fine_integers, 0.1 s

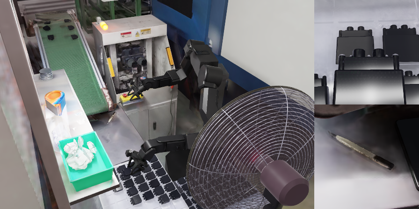R 474 -200 104, 81 17 -56, 20 -98 -1, 73. L 493 519 96, 66 19 -73, 28 -96 0, 47. Camera 468 1565 1235, -9 -82 -56, -99 11 0
47381,-19989,10360,-26741,-2681,-14247,7335,49342,51883,9582,-27985,-3980,-11071,4747

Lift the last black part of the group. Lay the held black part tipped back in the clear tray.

46989,-20160,9875,-26907,-2655,-14120,7429,49974,53769,6880,-28012,-4373,-10682,3673
